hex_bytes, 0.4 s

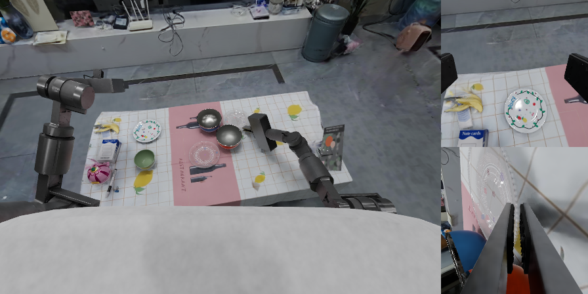R 126 859 617, -47 64 61, 39 77 -51, 4. L -414 574 616, -1 67 74, 100 0 1, 94. Base. Camera 884, 0 86 51, 100 0 0

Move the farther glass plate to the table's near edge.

83F7967C77FB7FD7FFFFF80080080080080080000A800800800
